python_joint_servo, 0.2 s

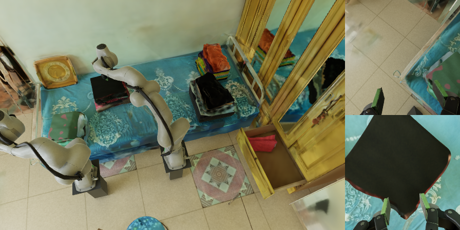R joints 30 43 0 -58 2 105 -21, 670 46 710, 5 7 -100, 79 -61 0, 57. L joints 38 -55 16 -148 15 124 -3, 210 691 892, 32 38 -87, 77 -64 0, 88. Camera -715 -168 2207, 51 -12 -85, -23 -97 0
right.servo_j([0.521, 0.752, -0.001, -1.006, 0.038, 1.838, -0.374])
right.gripper.move(0.057)
left.servo_j([0.667, -0.957, 0.282, -2.585, 0.267, 2.167, -0.045])
left.gripper.move(0.088)

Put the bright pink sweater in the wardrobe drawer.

right.servo_j([0.525, 0.744, -0.002, -1.123, 0.037, 1.949, -0.348])
right.gripper.move(0.056)
